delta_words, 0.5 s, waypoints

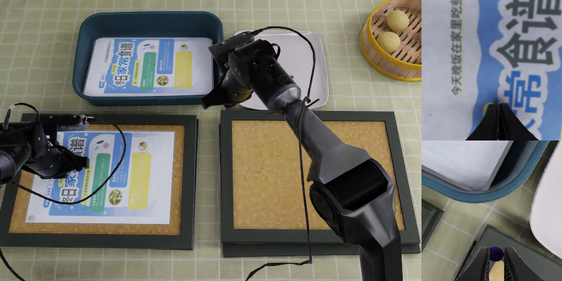R 38 763 446, -14 96 24, 88 1 48, 9. L -315 824 301, -2 99 11, 100 2 2, 0. Camera 866, 0 91 41, 100 0 0

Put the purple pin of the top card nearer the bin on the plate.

R right 94 down 30 away 101 tipaway 5 cw 13 tipleft 2 close 9 L right 3 down 5 near 2 tipnear 1
